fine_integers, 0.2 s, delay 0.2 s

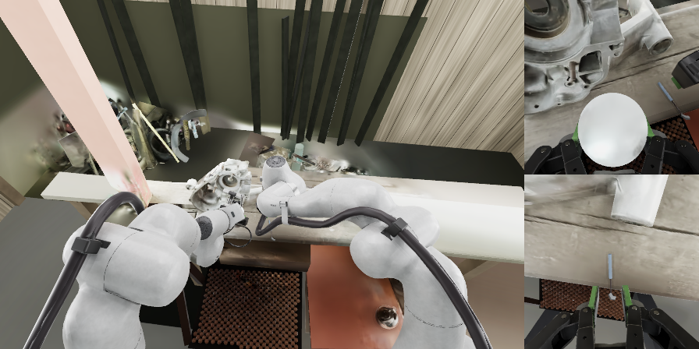R 580 -8 101, 1 1 -100, 13 -99 -1, 34. L 555 144 133, 61 -22 -76, -35 -94 0, 69. Camera -44 59 1086, 66 -2 -75, -2 -100 2
58023,-779,10079,-31285,-2006,-107,3390,55538,14365,13314,27938,-5048,10332,6911

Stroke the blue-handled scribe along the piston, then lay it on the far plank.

58608,-511,9463,-31352,-1819,6,3365,55769,14187,13110,27885,-5089,10425,2813
